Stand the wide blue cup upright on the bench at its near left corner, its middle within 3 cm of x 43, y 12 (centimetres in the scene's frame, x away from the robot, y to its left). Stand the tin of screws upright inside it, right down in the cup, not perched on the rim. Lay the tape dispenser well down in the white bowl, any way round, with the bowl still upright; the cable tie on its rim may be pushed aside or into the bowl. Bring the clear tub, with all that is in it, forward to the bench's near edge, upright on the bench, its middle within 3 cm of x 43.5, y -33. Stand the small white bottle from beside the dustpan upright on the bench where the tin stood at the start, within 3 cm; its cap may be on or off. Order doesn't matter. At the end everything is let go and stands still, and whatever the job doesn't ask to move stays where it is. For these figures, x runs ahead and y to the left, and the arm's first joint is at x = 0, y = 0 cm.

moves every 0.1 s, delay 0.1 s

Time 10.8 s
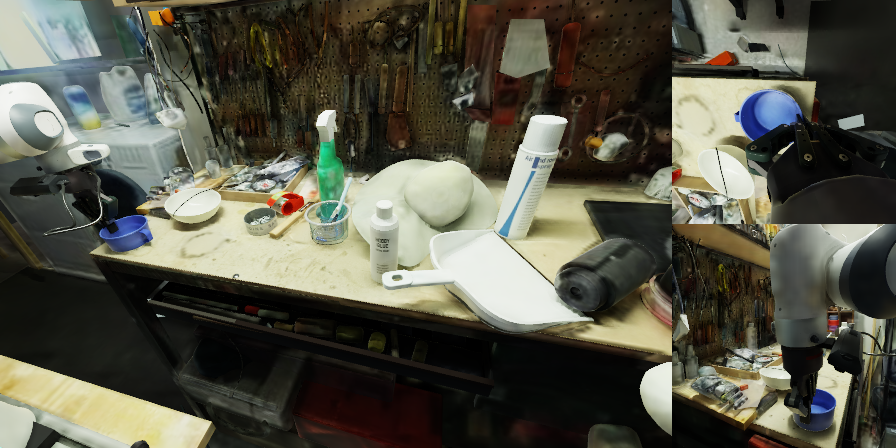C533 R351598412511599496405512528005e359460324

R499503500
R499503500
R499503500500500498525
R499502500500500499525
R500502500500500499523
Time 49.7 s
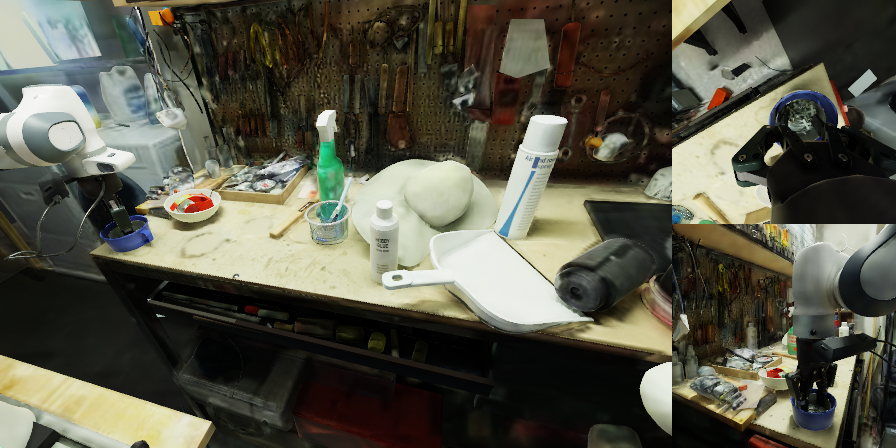C533 R363600409500600500431500572043e362459320

hold
R501496500
R500500500
R500500500
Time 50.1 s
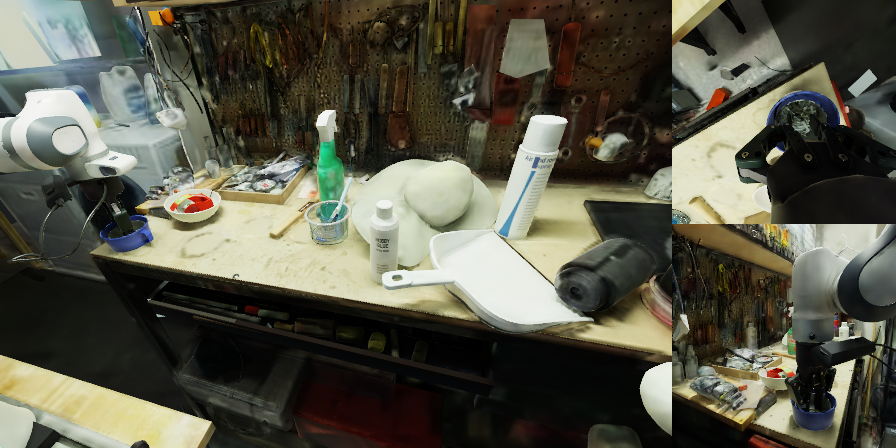C533 R363601409500600500431500572037e362459322

hold
hold
R501480499
R502460499
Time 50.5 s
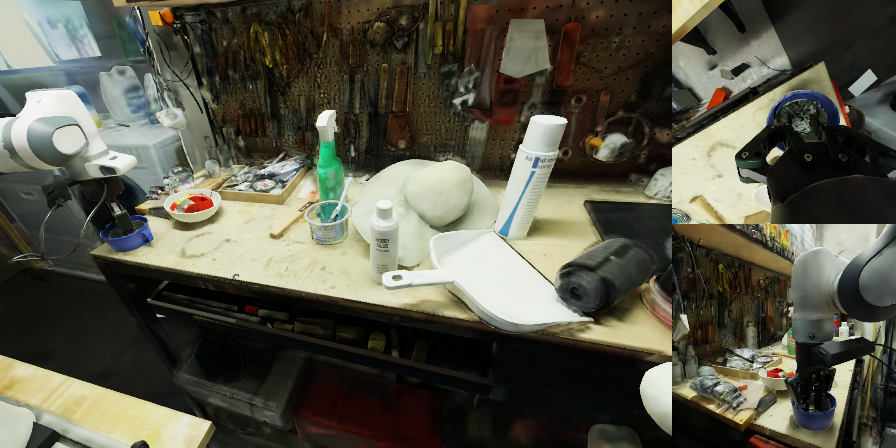C533 R363601410500600500431500572037e362459321

R509441495
R517427489
R525431483
R529441479
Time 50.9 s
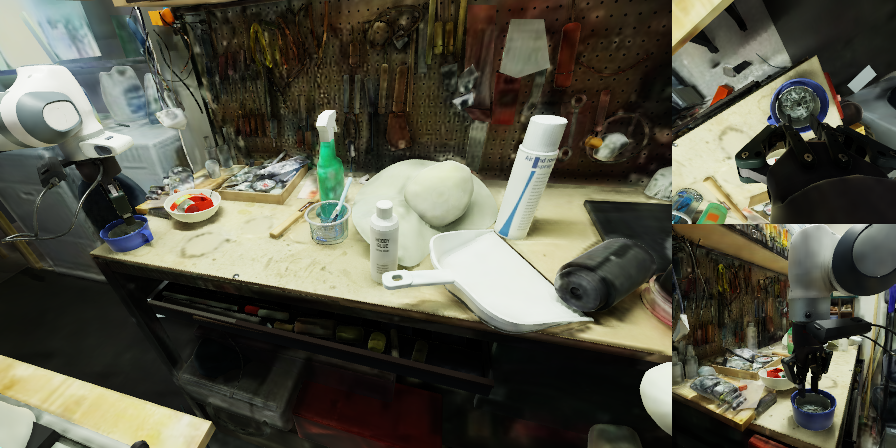C533 R366588412502600501432501573037e361457314

R533458477499498503500
R536470476498498504500
R536478476498498504500
R537484476498498504500
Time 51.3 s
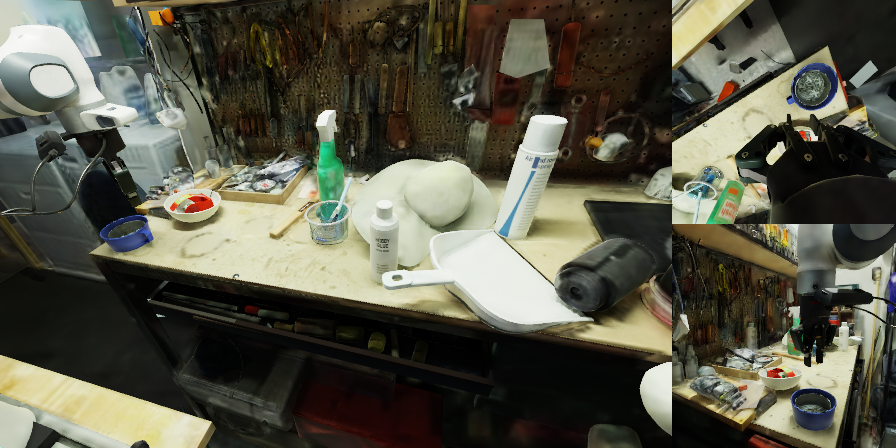C533 R379576408503600502432501574037e360456303

R537487477498498504500
R537489477498497503500
R538489478498497503500
R538489478499497503500
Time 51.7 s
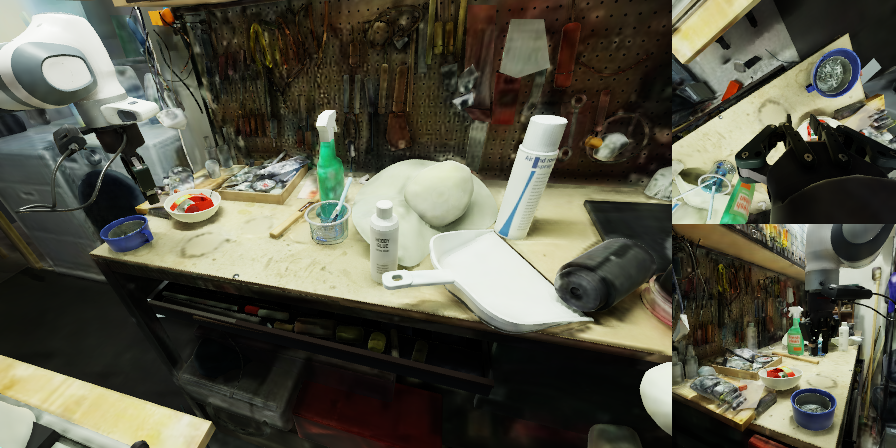C533 R392573404502600501433500574037e362456300

R539488479499497502500
R540488479499497502500
R540488479498496502500
R540488480498496502500
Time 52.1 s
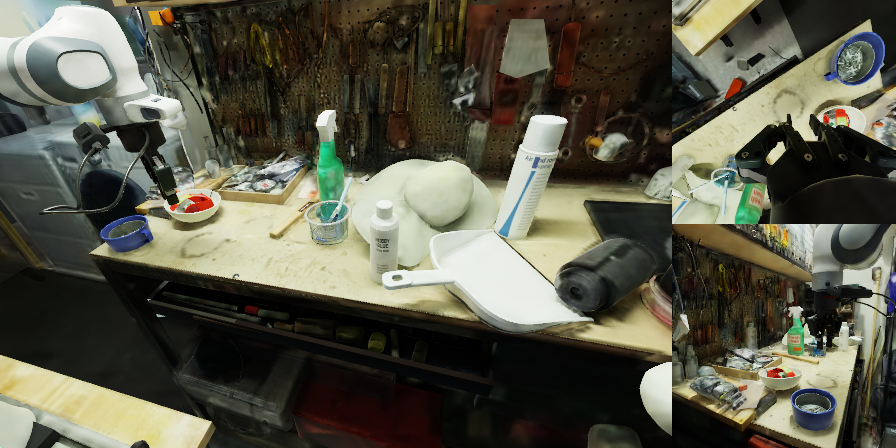C533 R406572400502600502433500575037e363456299

R540488481498496502507
R541489482498497502507
R541491482498497502505
R541492483498497502505
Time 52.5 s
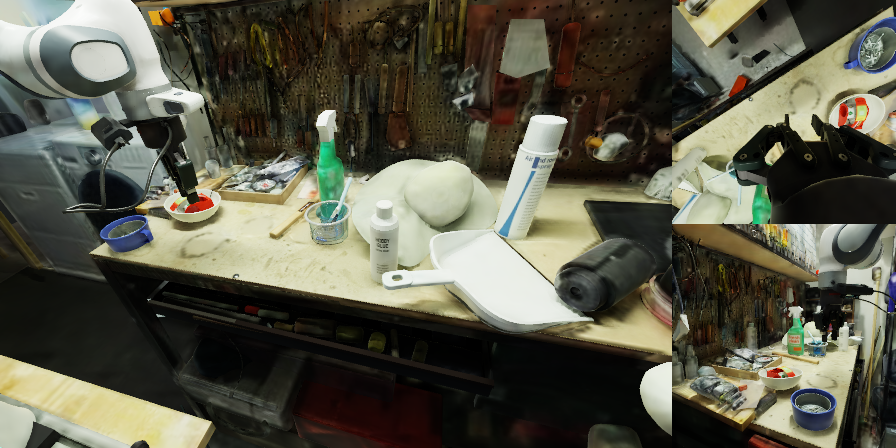C533 R420569395502600502433500575044e365456299

R542494484497496502505
R542494485497496502505
R542494486497496502505
R543494486498496503500
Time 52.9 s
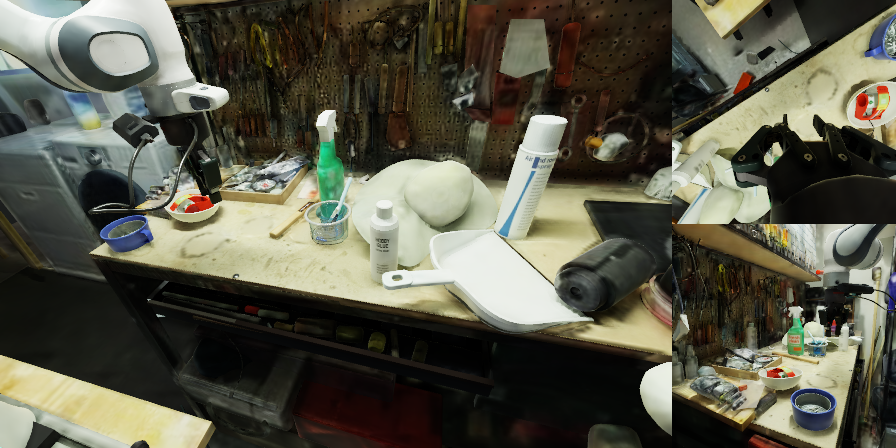C533 R434567390502600502433500575049e367456300

R542494487498497503500
R542494487498497503505
R541494488498497503505
R540494489498496504500
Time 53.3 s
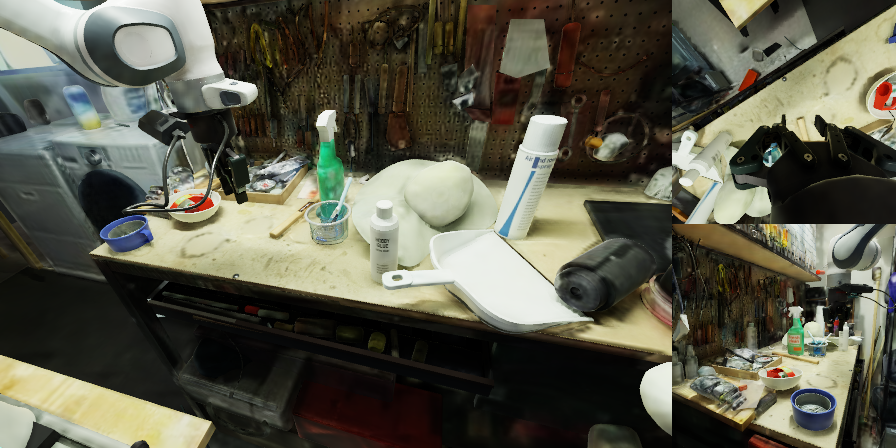C533 R448566386503600501433501575056e371457304

R540493489499496504500
R541493490499497504500
R540494492500497505500
R540494493500497505509
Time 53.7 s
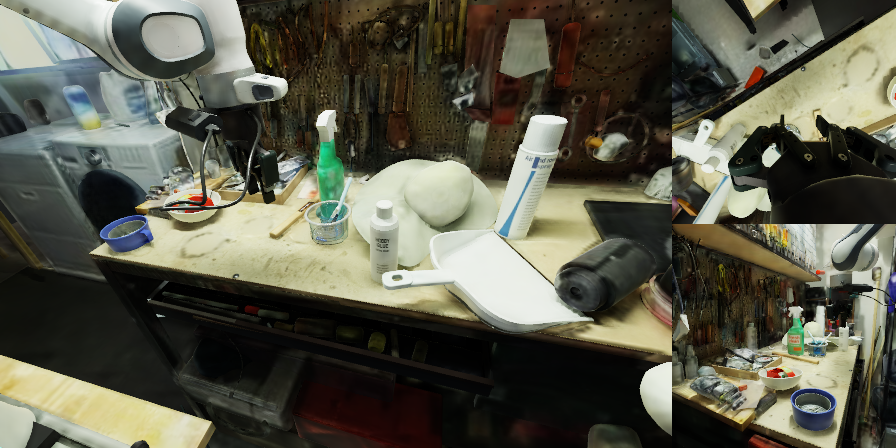C533 R461565382504600500433503574058e374457307

R540494493500497505509
R540494494500497505507
R540494494501497505504
R540494494501497505500
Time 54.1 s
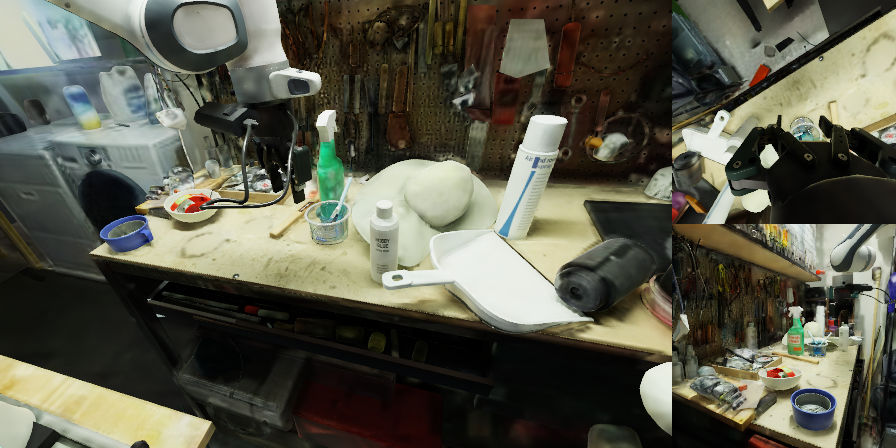C533 R477563377504600499433503574068e380460313

R540494495501497504500
R541494495501497504505
R541494496501497504505
R541494496501497505500
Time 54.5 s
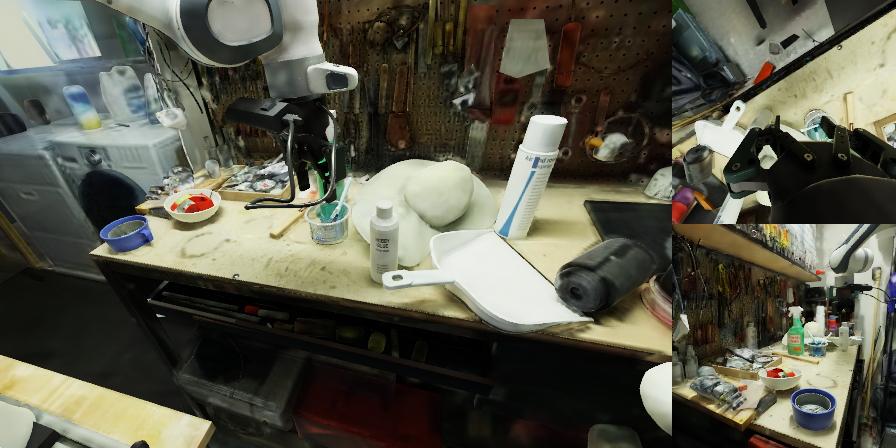C533 R490561373504600499433504574075e386463318

R542494496501497505505
R542494497502496505505
R540495498502496504500
R529496502502496504500
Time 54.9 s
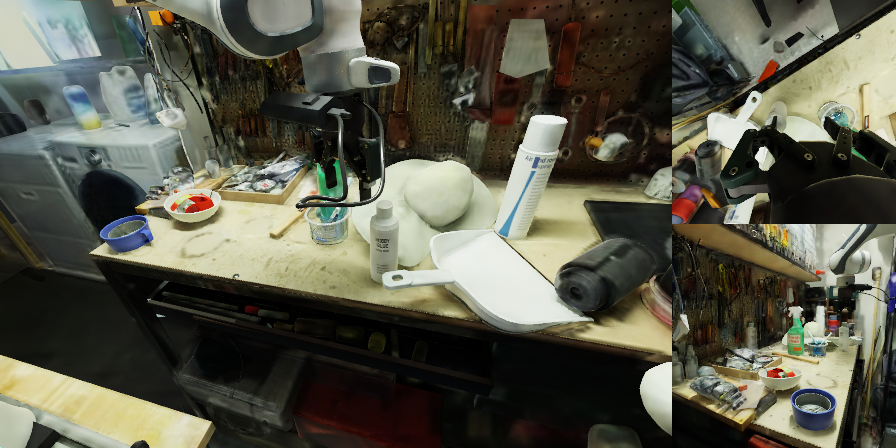C533 R504560369503600498433503575082e394467323

R524498503502496504500
R518500505502496504500
R516500506502497504500
R513500505503497504500
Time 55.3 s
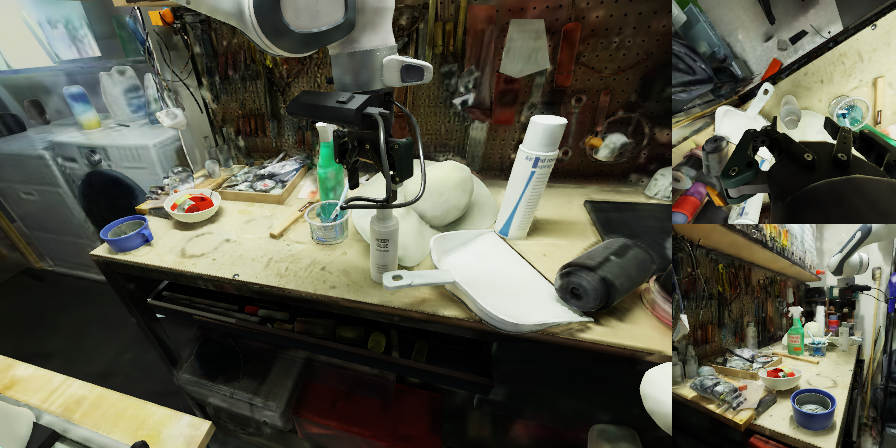C533 R513560366503600497433504574082e400472326

R510500506503497504500
R507499506503496504500
R505498507503496504500
R504498507503496504500
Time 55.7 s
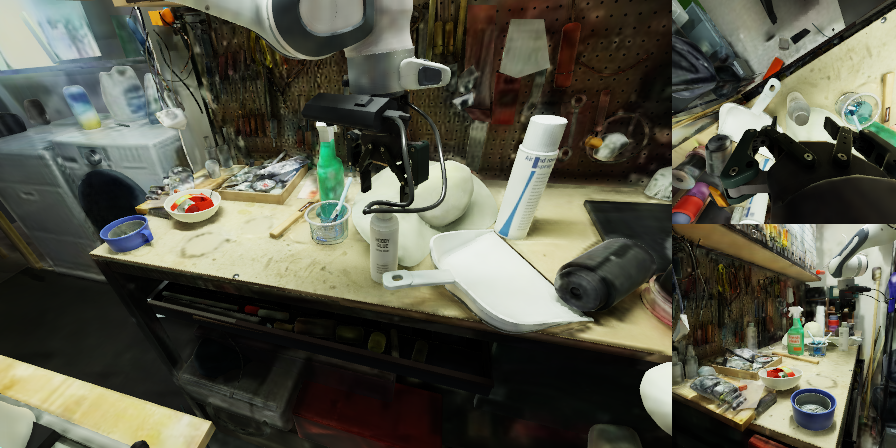C533 R518561365503600497434504575082e404475328

R503498508503496504500
R502498508503496504500
R499498509503497504500
R497498509504497504500
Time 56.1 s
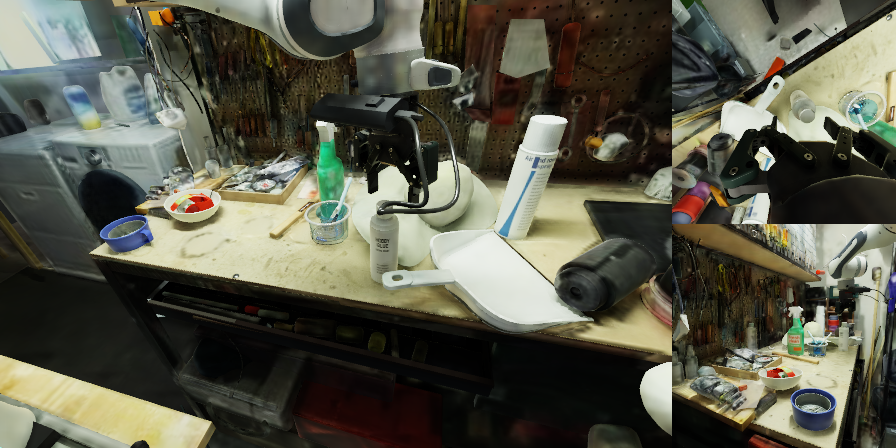C533 R521562364503600496433505574082e406477328

R494497510504497504500
R493497509504496504500
R493496509504496504500
R492496509504496504500
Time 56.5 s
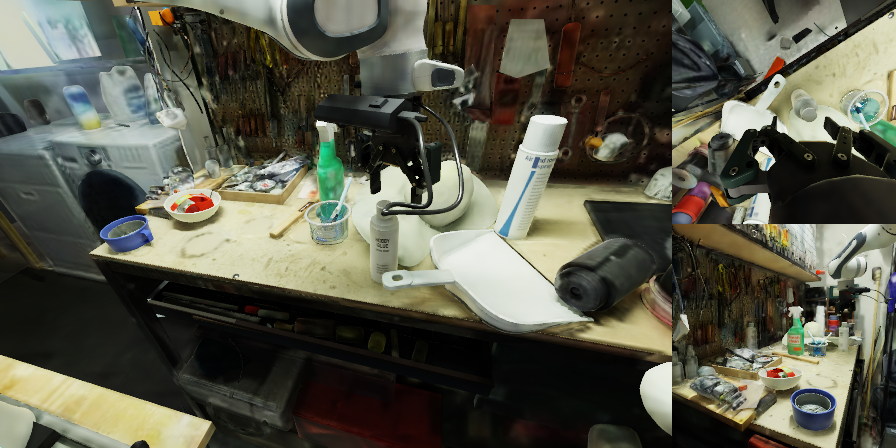C533 R522562364503600496434504575082e406478329

R494497508503497503500
R496498505502498502500
R498500503
hold
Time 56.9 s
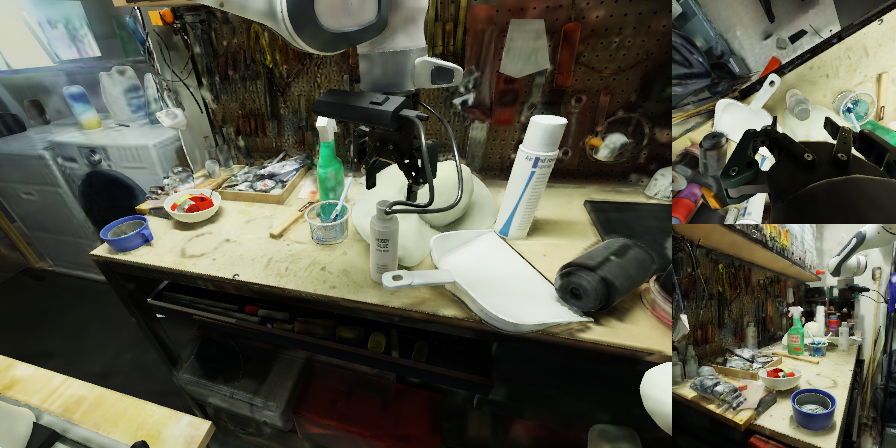C533 R520561366500600500431500573082e407478329

hold
hold
hold
hold
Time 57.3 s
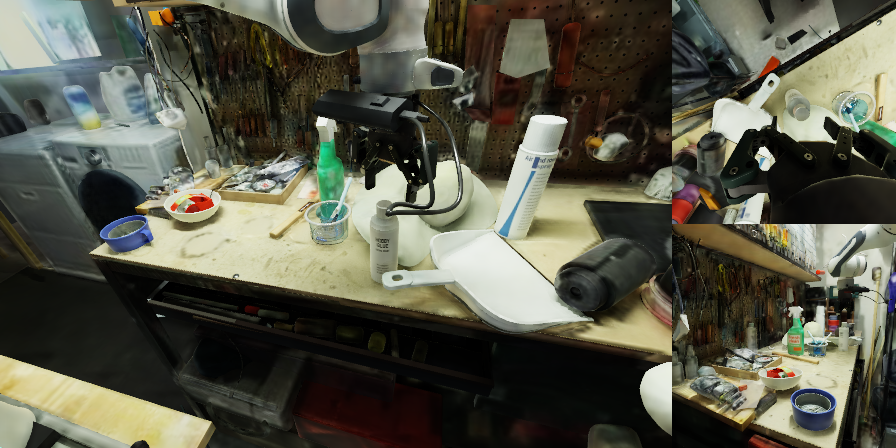C533 R520561367499600500431499572082e407478329

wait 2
R496509501
R492519501
R493534501
R495545500
R498547500
R499540500
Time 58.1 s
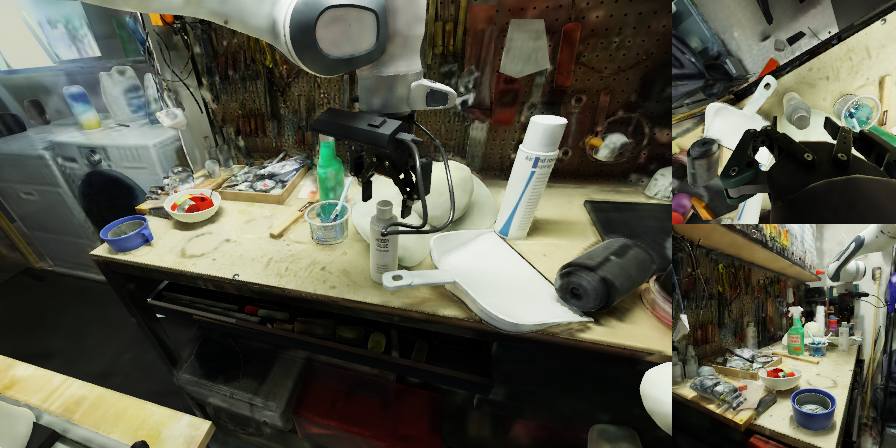C533 R518569367497600499431499572082e407479330

R499531500
R500517500
R500508500501500497500
R500502500501500497500
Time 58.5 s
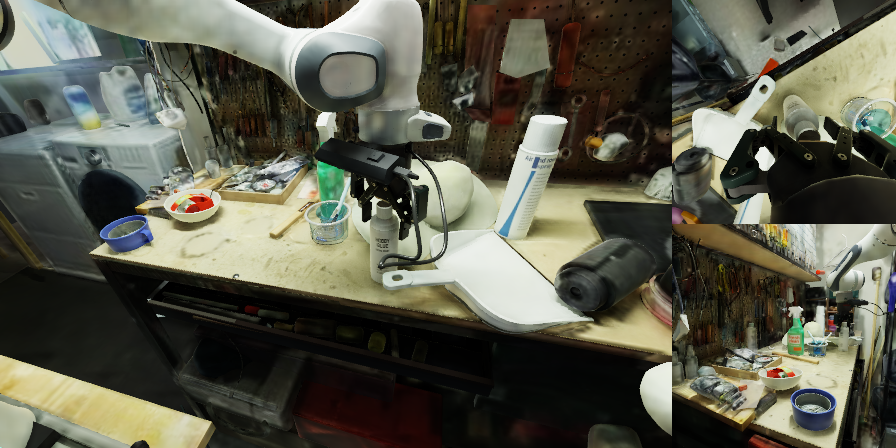C533 R518579367497600499431499572082e409481331

R500501500501500497500
hold
hold
R498501499501500498460
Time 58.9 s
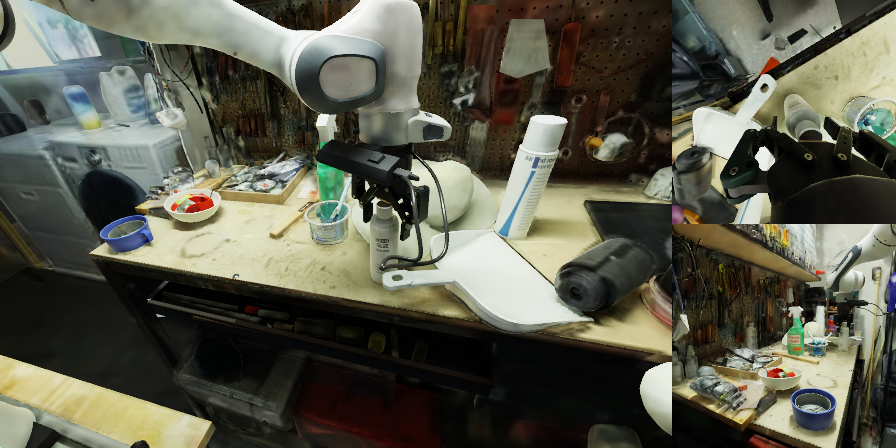C533 R518579367498600499431500573082e409481331

R496499499501500499460
R495497500501500500460
R496496500501500500460
R497496501500500500460
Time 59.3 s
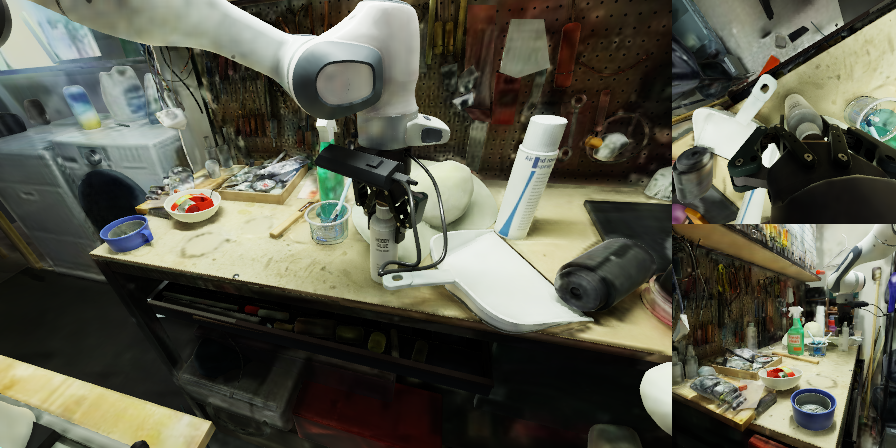C533 R518580367499600499431500573056e408480331

R498498500500500500460
R500499500500500500460
R502499500500500500460
R502499499
